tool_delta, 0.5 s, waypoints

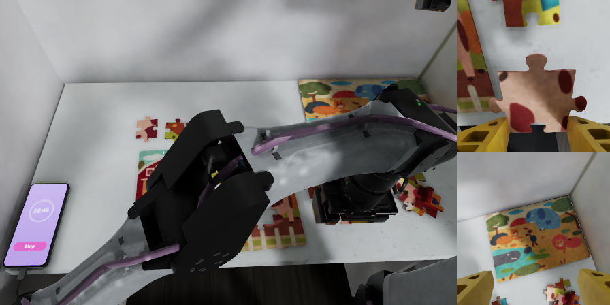R 311 238 405, 15 77 62, 98 -4 -20, 63. L 200 511 216, -1 100 -1, 100 1 3, 43. Camera 571, 2 83 56, 100 -2 0

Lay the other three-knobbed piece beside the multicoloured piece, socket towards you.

R500500500500500500499 L492504525500499495495
